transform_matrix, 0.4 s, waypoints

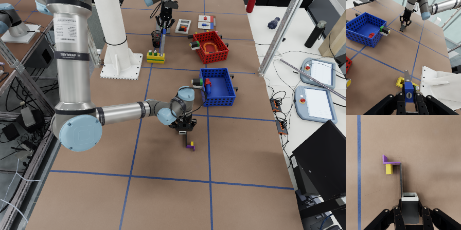R 446 -519 19, 0 0 -100, -100 -3 0, 43. L 287 115 218, -11 -57 -81, -91 -28 32, 21. Camera 416 -1124 1014, -3 58 -82, 100 6 1
right matrix: 0.025 -1.000 0.001 0.446 -1.000 -0.025 -0.001 -0.519 0.001 -0.001 -1.000 0.019; gripper: 0.043
left matrix: 0.411 -0.905 -0.110 0.287 -0.769 -0.279 -0.575 0.115 0.489 0.321 -0.811 0.218; gripper: 0.021

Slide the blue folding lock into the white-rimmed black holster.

right matrix: 0.036 -0.999 -0.001 0.446 -0.999 -0.036 -0.007 -0.519 0.007 0.001 -1.000 0.033; gripper: 0.003
left matrix: 0.412 -0.904 -0.112 0.287 -0.772 -0.281 -0.570 0.114 0.484 0.321 -0.814 0.219; gripper: 0.000
